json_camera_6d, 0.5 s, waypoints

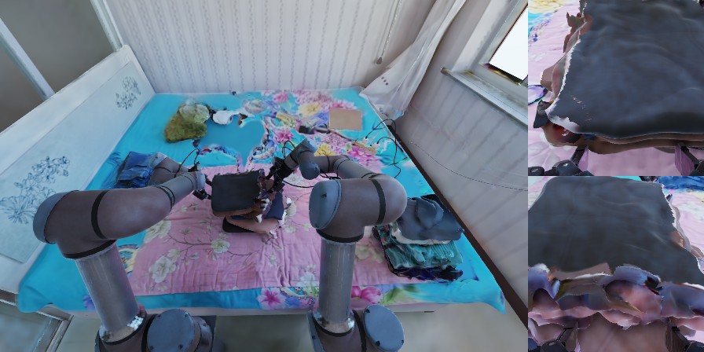R 20 49 1123, -60 61 53, -12 -71 69, 88. L -266 80 1120, 63 48 61, 13 71 -69, 88. Camera 985, -2 -69 -72
{"right": {"position": [0.020, 0.049, 1.123], "rotation": [-0.794, -0.349, -0.498, -0.118, -0.715, 0.689], "gripper": 0.088}, "left": {"position": [-0.266, 0.080, 1.120], "rotation": [0.767, -0.515, -0.384, 0.130, 0.710, -0.692], "gripper": 0.088}}

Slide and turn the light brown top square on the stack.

{"right": {"position": [0.045, 0.066, 1.100], "rotation": [-0.793, -0.488, -0.363, 0.127, -0.716, 0.686], "gripper": 0.088}, "left": {"position": [-0.236, 0.043, 1.146], "rotation": [0.770, -0.366, -0.523, -0.124, 0.718, -0.685], "gripper": 0.088}}
